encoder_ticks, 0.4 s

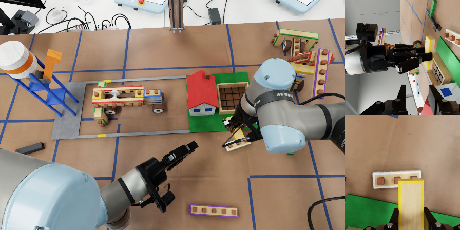R joints 92 -83 119 -124 -86 165, 460 -199 104, -2 7 -100, -29 95 8, 31. L joints -106 -125 -146 76 52 105, 374 -45 186, 56 -80 -20, -3 22 -97, 32. Camera 192 -19 828, 41 5 -91, 0 -100 -5
3100,1102,3398,636,1068,3927,31,842,625,391,2909,2637,3246,32

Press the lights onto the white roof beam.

3085,1121,3421,589,1045,3911,0,842,625,391,2909,2637,3246,32
